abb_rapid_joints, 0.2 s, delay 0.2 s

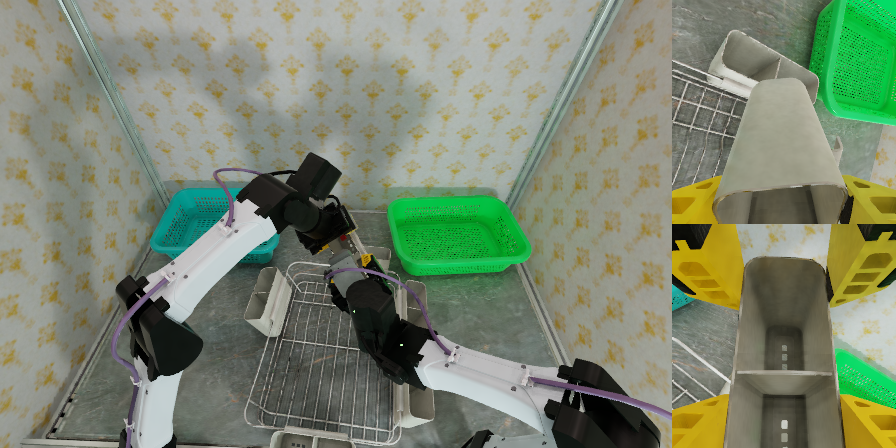R joints 51 78 43 20 41 -21, 328 -64 241, 97 18 -19, 25 -83 50, 51. L joints -36 119 131 -67 2 -62, 388 -28 270, 42 -40 -81, 25 -81 53, 51. Camera -100 -41 810, 70 2 -72, 3 -100 0
T_ROB_R: MoveAbsJ [51.2,77.7,43.1,20.3,40.6,-21.5], vmax, fine, tool0;
T_ROB_R: g_MoveTo 51.1;
T_ROB_L: MoveAbsJ [-36.3,118.6,130.5,-66.5,2.3,-62.4], vmax, fine, tool0;
T_ROB_L: g_MoveTo 51.1;

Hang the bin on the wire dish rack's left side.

T_ROB_R: g_MoveTo 82.6;
T_ROB_L: g_MoveTo 10.7;
